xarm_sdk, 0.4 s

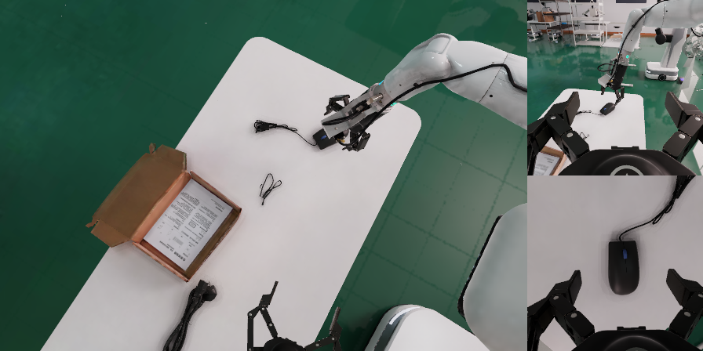R 509 -371 97, 27 11 -96, 86 -48 19, 102. L 370 56 454, 20 -98 -9, -98 -20 2, 103. Camera 416 120 1191, 16 -24 -96, -83 -55 0
right.set_servo_cartesian([509.4, -371.4, 96.5, 168.8, -12.8, 63.3])
right.set_gripper_position(840)
left.set_servo_cartesian([369.8, 55.7, 454.0, 166.6, -84.7, -65.2])
left.set_gripper_position(850)

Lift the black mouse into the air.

right.set_servo_cartesian([510.7, -375.2, 82.6, 168.9, -13.1, 62.4])
right.set_gripper_position(774)
